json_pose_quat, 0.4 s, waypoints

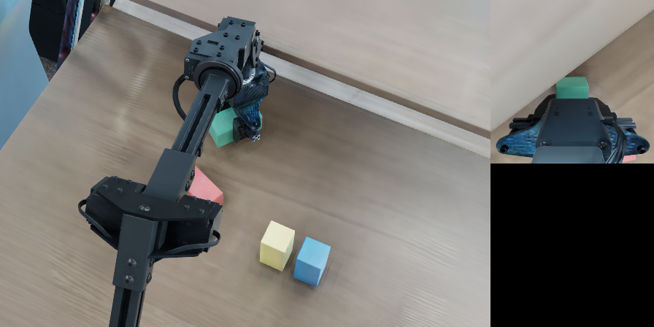R 437 87 41, -5 -1 -100, -60 -80 3, 30. Camera 10 -139 851, 41 21 -89, 45 -90 0
{"arm": {"position": [0.437, 0.087, 0.041], "rotation": [0.010, 0.949, -0.314, -0.020], "gripper": 0.030}}

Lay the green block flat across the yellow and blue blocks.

{"arm": {"position": [0.441, 0.089, 0.062], "rotation": [0.006, 0.949, -0.314, -0.005], "gripper": 0.000}}
